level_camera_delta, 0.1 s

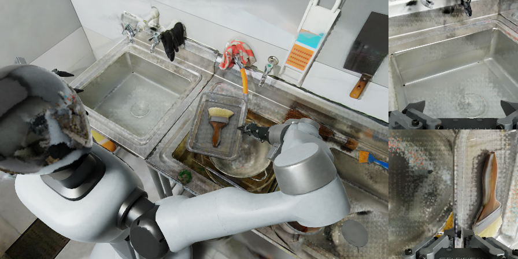R 176 847 530, -49 68 55, -72 -67 19, 10. L -501 812 747, 66 58 48, 57 3 -82, 102. Camera 1132, 0 85 53, 100 1 0

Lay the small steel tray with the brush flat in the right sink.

R516499487500507500490
